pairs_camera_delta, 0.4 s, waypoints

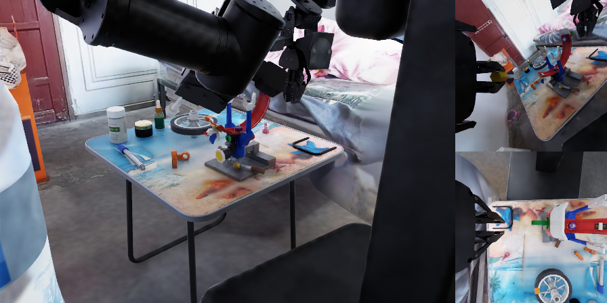R 178 -149 1116, -7 93 35, -64 -32 70, 17. L -77 -129 818, -39 24 89, -27 89 -36, 24. Camera 461, 0 -92 -40

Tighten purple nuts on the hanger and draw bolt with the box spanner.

R: position x=+11 y=+16 z=+17 rotation rx=+1.0 ry=+0.5 rz=-1.2 grip=+1 | L: position x=+0 y=-2 z=-9 rotation rx=-11.1 ry=-2.1 rz=-11.8 grip=-24
